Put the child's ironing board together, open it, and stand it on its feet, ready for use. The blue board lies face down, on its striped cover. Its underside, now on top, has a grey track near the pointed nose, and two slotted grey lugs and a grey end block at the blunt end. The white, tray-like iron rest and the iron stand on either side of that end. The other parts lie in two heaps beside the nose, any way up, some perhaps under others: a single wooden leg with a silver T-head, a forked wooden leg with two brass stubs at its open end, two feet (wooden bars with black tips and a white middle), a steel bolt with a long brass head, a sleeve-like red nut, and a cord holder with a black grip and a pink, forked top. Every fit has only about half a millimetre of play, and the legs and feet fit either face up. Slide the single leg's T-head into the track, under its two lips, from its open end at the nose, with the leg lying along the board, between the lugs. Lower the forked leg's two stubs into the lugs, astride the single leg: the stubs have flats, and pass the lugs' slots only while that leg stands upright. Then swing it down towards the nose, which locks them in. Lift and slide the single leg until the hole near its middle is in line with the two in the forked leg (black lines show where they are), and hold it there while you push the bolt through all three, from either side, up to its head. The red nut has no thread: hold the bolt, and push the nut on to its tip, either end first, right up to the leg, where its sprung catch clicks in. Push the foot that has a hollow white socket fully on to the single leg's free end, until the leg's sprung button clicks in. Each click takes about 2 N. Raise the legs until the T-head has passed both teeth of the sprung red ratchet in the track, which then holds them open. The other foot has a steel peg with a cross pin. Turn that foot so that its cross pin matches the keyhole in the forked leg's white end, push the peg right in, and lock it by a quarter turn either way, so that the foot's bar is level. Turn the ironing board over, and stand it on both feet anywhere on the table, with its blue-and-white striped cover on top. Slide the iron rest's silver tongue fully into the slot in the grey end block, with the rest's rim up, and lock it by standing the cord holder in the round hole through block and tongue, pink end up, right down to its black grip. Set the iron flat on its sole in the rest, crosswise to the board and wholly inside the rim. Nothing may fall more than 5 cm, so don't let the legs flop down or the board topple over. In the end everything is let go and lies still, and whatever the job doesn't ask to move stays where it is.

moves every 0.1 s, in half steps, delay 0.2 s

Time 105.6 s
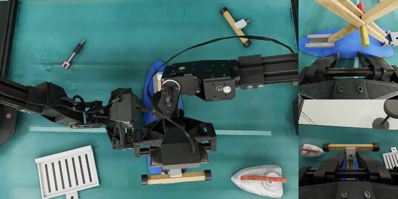C575 R511656251508575434400502491022 L499696287578562505507500400049

R488486503 L494510493
R490490503 L493510492
R494494502 L496508493
R496498501 L494512493
L494510493
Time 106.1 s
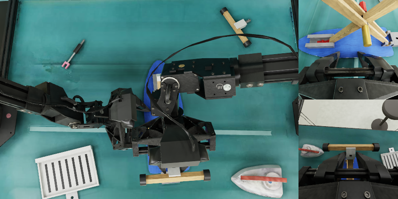C575 R510655251506574433400501491022 L499696287578562505507500400049

L494510493
L494510493
L494510493
R499502502 L494510493
R501504502502500499490 L491512492
R503506503504500501490 L494510493
R506510505506498500490 L494508493
R506510505506498500520 L494510493
R506510507506498500520 L494508493
R504494515504498499516 L494508493
